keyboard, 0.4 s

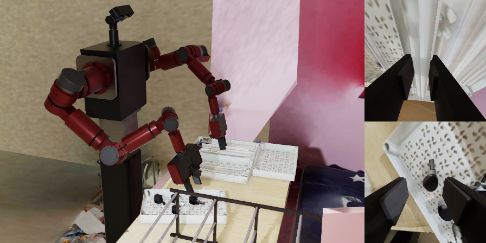R 44 771 1391, 31 95 6, -52 22 -82, 46. L 197 784 1800, 23 96 -15, 28 8 96, 19. Camera 851, 0 34 94, 100 0 0

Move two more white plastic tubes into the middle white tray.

R> x1 L> a40 r4 s53 k7 j2 x6
